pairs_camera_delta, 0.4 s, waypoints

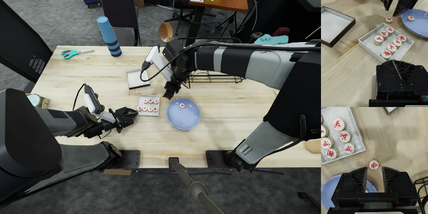R 38 -80 559, -26 30 92, 33 -86 38, 35. L -123 28 525, 77 -32 56, 60 67 -43, 0. Camera 525, 2 -40 -92

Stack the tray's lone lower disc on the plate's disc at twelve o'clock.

R: position x=+2 y=+15 z=+25 rotation rx=-1.6 ry=+1.1 rz=-0.9 | L: position x=-1 y=+4 z=+3 rotation rx=-0.8 ry=-0.8 rz=+0.9
